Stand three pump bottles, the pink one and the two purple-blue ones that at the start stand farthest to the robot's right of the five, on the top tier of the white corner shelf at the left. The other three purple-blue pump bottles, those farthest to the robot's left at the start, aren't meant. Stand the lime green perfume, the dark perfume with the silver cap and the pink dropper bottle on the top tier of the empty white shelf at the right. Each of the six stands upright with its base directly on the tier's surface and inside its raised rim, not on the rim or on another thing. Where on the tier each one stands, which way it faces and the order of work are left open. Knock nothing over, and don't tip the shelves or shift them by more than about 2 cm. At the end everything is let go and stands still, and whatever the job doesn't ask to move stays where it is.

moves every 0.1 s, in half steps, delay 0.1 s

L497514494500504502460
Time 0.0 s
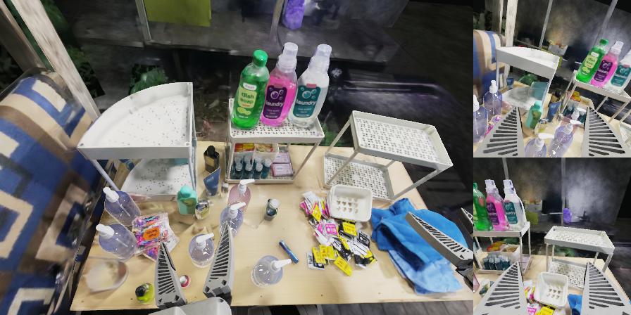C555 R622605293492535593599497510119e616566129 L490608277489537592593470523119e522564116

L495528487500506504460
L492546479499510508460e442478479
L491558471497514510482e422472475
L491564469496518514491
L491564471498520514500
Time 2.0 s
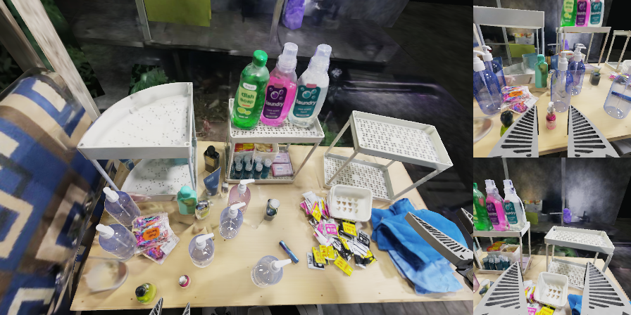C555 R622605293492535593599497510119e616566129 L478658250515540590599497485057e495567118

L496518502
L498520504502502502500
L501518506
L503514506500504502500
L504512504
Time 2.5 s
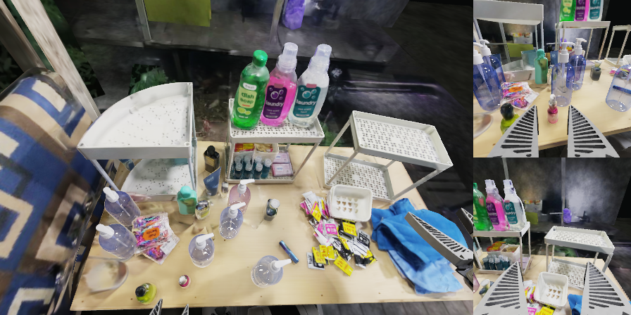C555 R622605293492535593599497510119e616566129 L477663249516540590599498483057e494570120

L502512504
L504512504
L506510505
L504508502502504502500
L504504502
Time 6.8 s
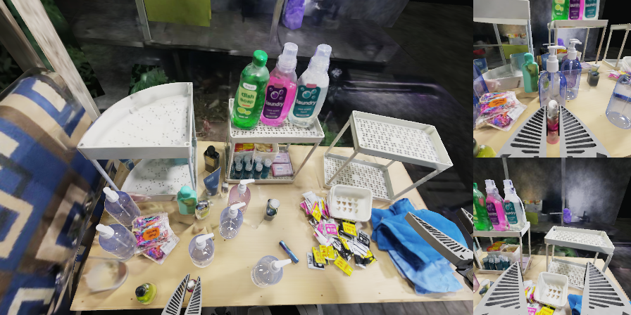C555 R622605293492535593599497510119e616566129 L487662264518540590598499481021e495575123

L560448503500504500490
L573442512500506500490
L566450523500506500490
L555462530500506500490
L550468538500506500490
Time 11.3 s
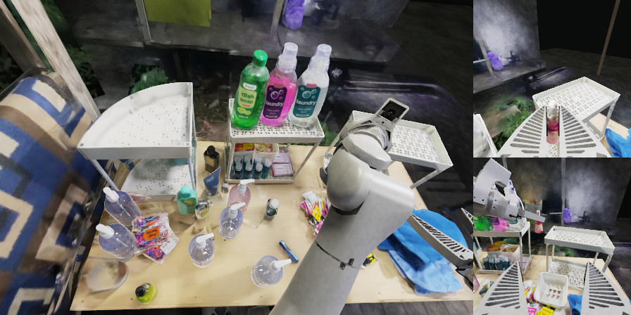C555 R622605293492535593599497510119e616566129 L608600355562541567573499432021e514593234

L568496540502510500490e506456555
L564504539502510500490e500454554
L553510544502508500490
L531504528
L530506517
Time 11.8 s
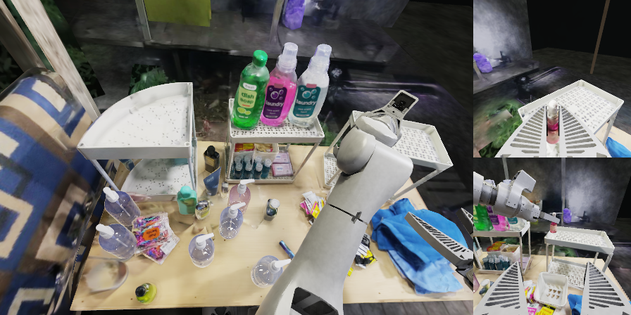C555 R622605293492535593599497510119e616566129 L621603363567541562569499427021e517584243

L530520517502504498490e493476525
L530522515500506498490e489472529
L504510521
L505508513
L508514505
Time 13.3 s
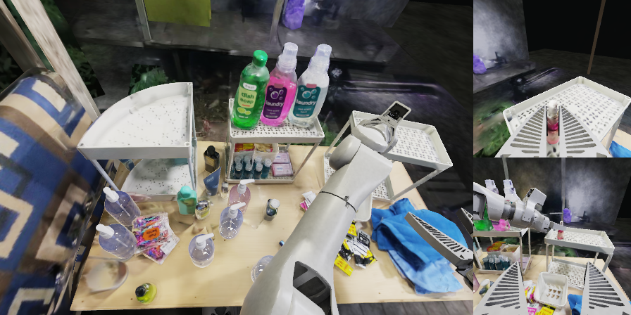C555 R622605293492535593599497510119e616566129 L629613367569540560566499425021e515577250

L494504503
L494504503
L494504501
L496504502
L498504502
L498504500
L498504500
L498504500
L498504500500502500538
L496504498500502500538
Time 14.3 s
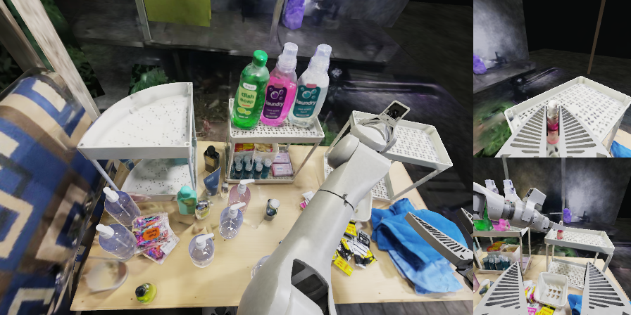C555 R622605293492535593599497510119e616566129 L628613367569540560566499425023e514577250

L491498493500500500531
L489486487502500500507
L475486475
L463484468e456522483
L452488462498502500500e446524478
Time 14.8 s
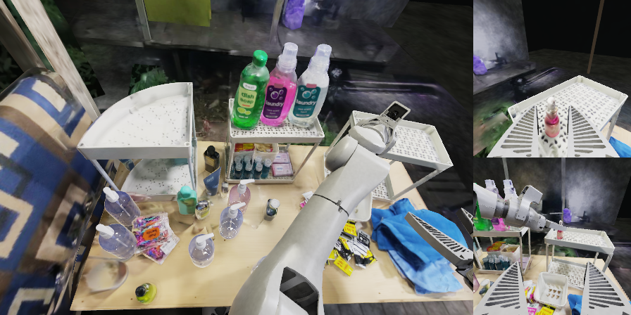C555 R622605293492535593599497510119e616566129 L625611364569540561566500425056e510580248

L444490460500506500500
L445494456500508500500
L445500452498508500500
L443506453498508500500
L443508453498510502500
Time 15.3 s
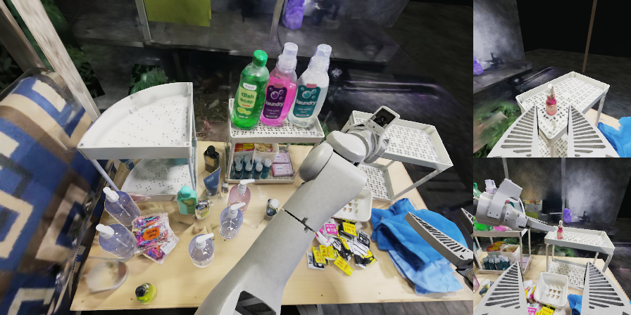C555 R622605293492535593599497510119e616566129 L612609353572540557562500421056e496585242

L443510453498512502509
L443508455500512500509
L443510455500510500506
L445508454500512500500
L447508454500512500500
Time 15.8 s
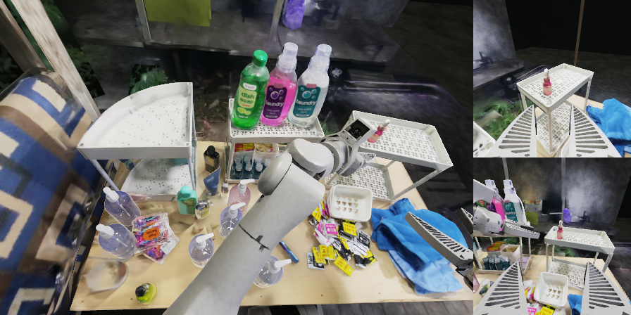C555 R622605293492535593599497510119e616566129 L598611341577542549554499416064e481587234

L444506458500510500500
L445506456500510500500
L442508457500512500500
L442508457500512500500
L442506459500510500500e461494457
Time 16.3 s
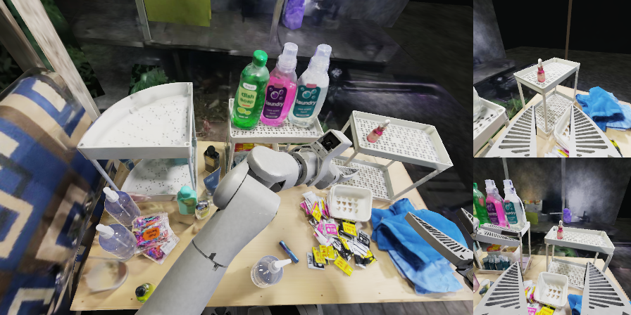C555 R622605293492535593599497510119e616566129 L584613330581542541546499411065e468585226

L444506458500508500500e463494456
L444510458502508502500
L442508457500508502500
L442506457500508500500
L442506457500508500500
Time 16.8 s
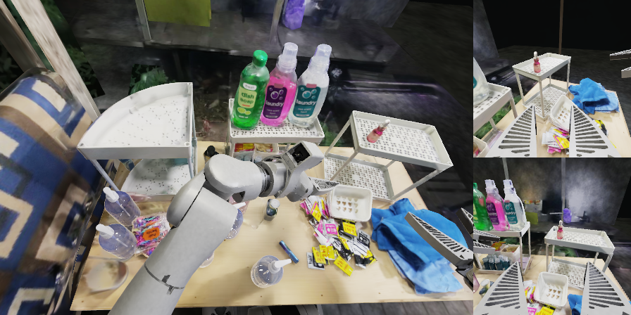C555 R622605293492535593599497510119e616566129 L568615320583543535539499408065e458581215

L442508457500508500500
L442508457500506500500
L444510458500506502500
L447512454500506502500
L447510454
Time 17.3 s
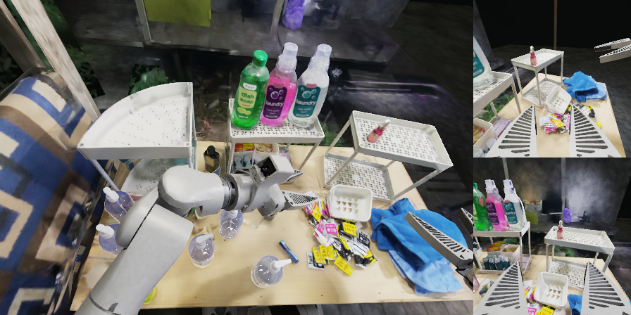C555 R622605293492535593599497510119e616566129 L553618310584544531535500406065e450576204

L447512450500506500500
L449516448500506500500
L449518450
L454520445498504502500
L458522441
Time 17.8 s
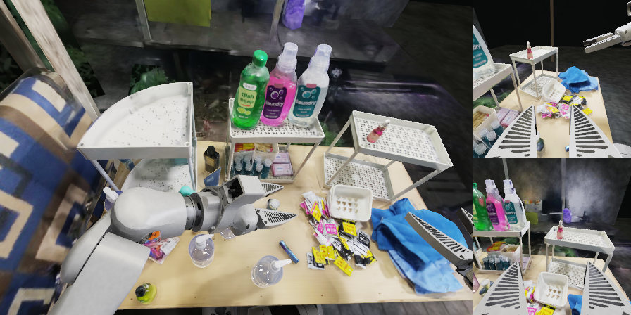C555 R622605293492535593599497510119e616566129 L541620300584545529533500405065e446571193

L458522443
L463526437
L465526436
L469528434498504500500e488464460
L471530434e488462464
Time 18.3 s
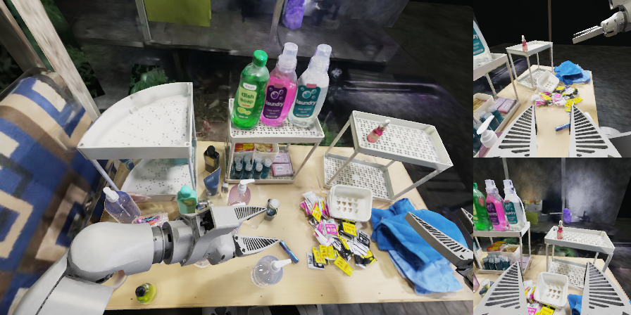C555 R622605293492535593599497510119e616566129 L531626287584545528532500405065e443567181

L471532438
L477532437
L487522456
L492520463e496480485
L490520465e493478487
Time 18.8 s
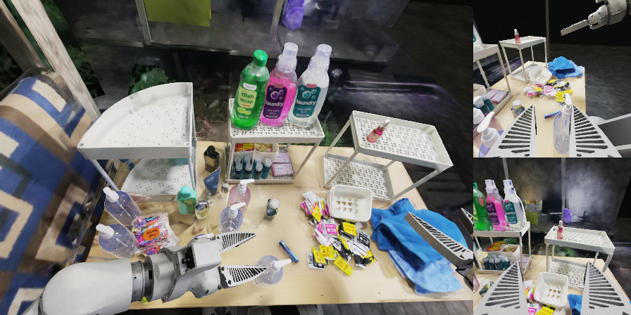C555 R622605293492535593599497510119e616566129 L526632275585546527531499405065e442561172

L490520463
L495512475
L502512484
L505514489
L507514489e496490504
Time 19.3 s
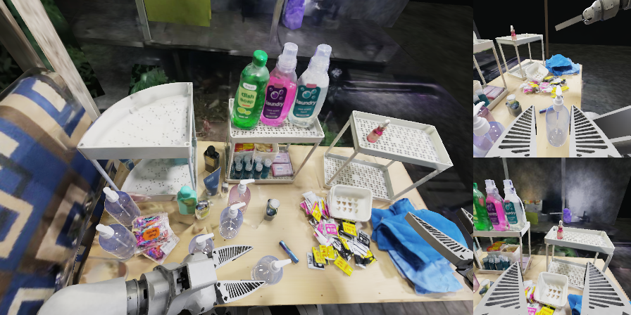C555 R622605293492535593599497510119e616566129 L524637268585546527531499405065e442559170

L505510491e495488506
L505506491
L507506493500502500500
L505506492
L505506494
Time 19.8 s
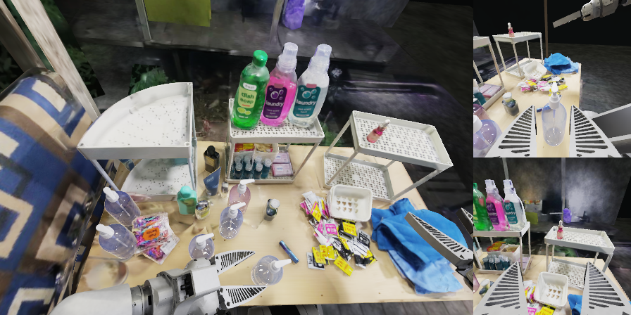C555 R622605293492535593599497510119e616566129 L526639266585546527531499405065e442558170

L505506494
L502502496
hold
hold
hold
L520510504
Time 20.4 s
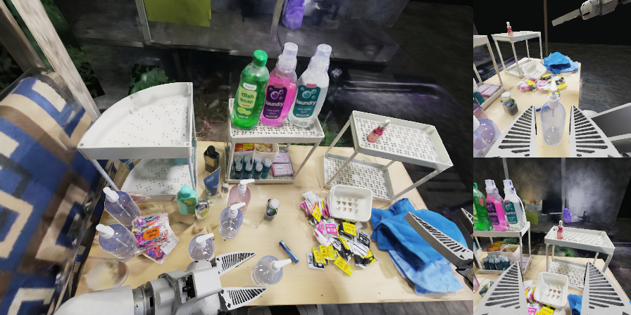C555 R622605293492535593599497510119e616566129 L526640266585546527530499405065e442559170

L537520510
L544520521
L544518523
L540514523
L534512522
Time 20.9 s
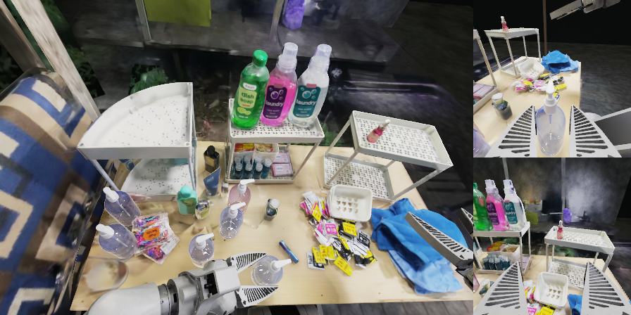C555 R622605293492535593599497510119e616566129 L537647268585546526530499405065e444565174

L526508519
L521506514
L515504510
L511502507
L505500507502500502460
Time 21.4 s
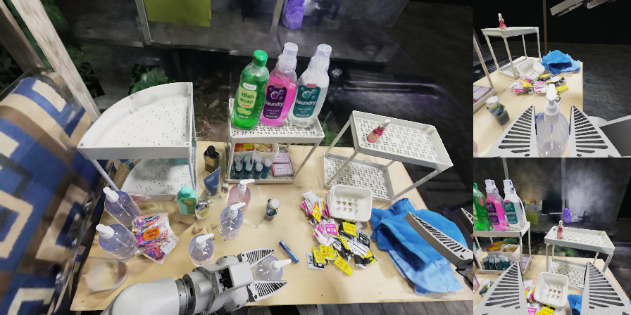C555 R622605293492535593599497510119e616566129 L541649270585546526530499405065e445569176

L502498504502500502460
L500498502500500500460
L498500502500500500474
L498500502500500500474
L498498502500500500474
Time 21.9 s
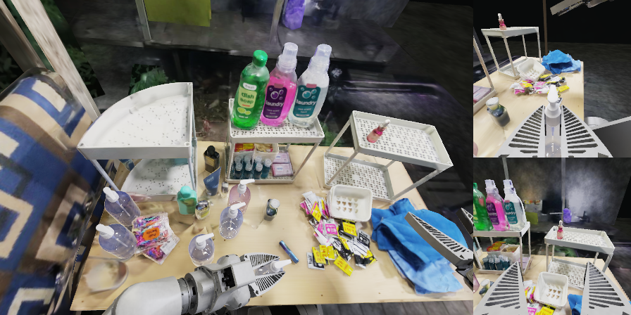C555 R622605293492535593599497510119e616566129 L542649270585546527530500405027e445569176

L497482506
L497464510
L496436514
L494420517
L497452508
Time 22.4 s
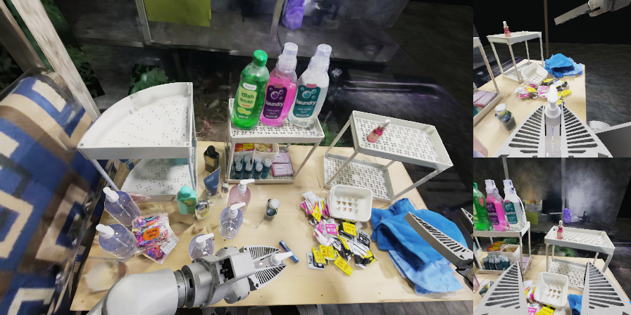C555 R622605293492535593599497510119e616566129 L541639274584546528531500405027e444565176

L502488496
L505500494
L504498496
L502498496
L502498496
hold
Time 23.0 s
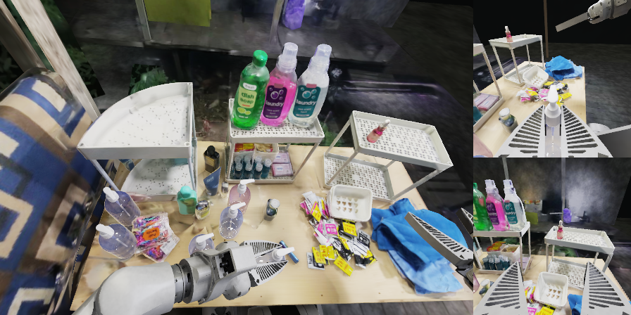C555 R622605293492535593599497510119e616566129 L540636274584546527530500405027e442562176

hold
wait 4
L497474508
L494450515
L489424525
L486408533
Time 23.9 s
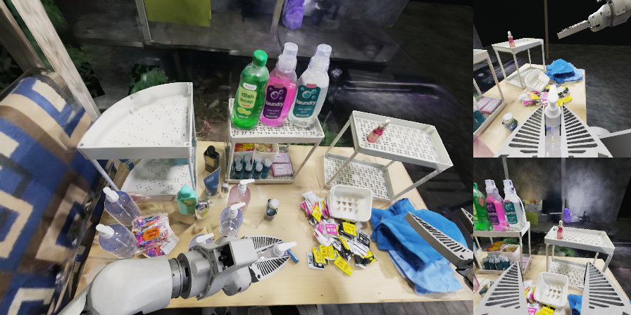C555 R622605293492535593599497510119e616566129 L540628277585546527531500405027e441559177

L481400542
L479400546
L472400553
L469402557e492480537
L461404564e493482542
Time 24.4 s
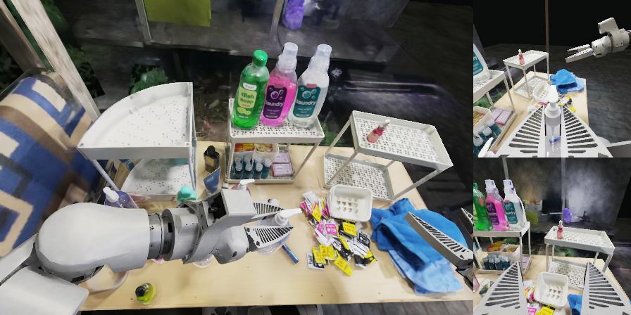C555 R622605293492535593599497510119e616566129 L535603287585546526530498405027e438550183

L458400570502496500490
L454406571502494502490
L448408573504494502490
L441412574504492502490e497478544
L437414573504490502490e500484540
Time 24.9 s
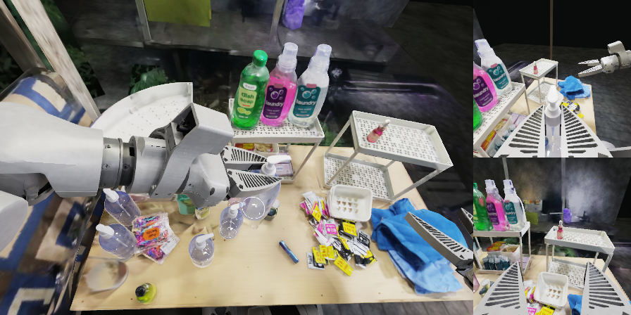C555 R622605293492535593599497510119e616566129 L524582302584547528532498405027e437543194

L438424569504488500490
L436432565504486500490
L439448556504486502490
L442456550504486502490
L445466546502484502490
